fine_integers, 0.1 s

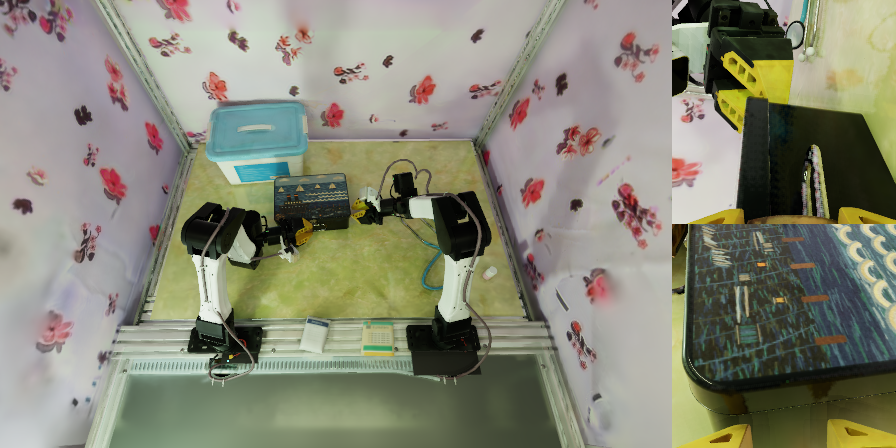R 390 -69 65, 9 92 -37, 99 -7 9, 23. L 320 76 69, 23 -97 -9, -20 4 -98, 29. Camera -165 -3 950, 50 -1 -87, -1 -100 0
38956,-6889,6465,-15195,-15107,-11189,2268,32042,7631,6894,-4694,22482,-20980,2919

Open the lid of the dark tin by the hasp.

36573,-4640,7061,-14042,-15092,-10645,2261,30406,5359,7968,-4002,23638,-20715,1929
